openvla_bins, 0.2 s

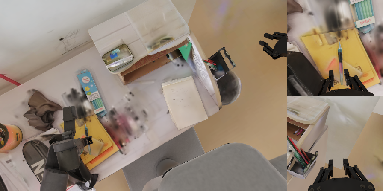R 409 -189 878, -70 -50 51, 58 -82 -1, 23. L -228 167 981, -4 -1 100, 98 -20 4, 24. Camera 1058, 0 -19 -98

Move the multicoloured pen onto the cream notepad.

128 129 129 128 128 128 84 131 128 131 127 129 128 84
